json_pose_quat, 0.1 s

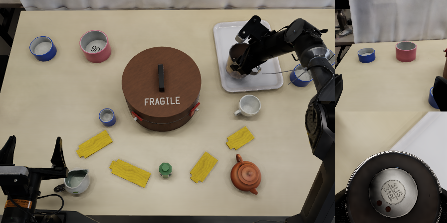R 494 -212 91, 28 39 -88, 79 -62 -2, 79. L 185 304 195, 98 6 -17, 4 -99 -10, 100. Camera 8 -16 849, 37 3 -93, 3 -100 -1
{"right": {"position": [0.494, -0.212, 0.091], "rotation": [0.118, -0.872, -0.420, -0.219], "gripper": 0.079}, "left": {"position": [0.185, 0.304, 0.195], "rotation": [0.051, -0.763, 0.015, -0.644], "gripper": 0.100}}

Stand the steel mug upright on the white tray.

{"right": {"position": [0.499, -0.237, 0.093], "rotation": [0.100, -0.892, -0.372, -0.237], "gripper": 0.069}}
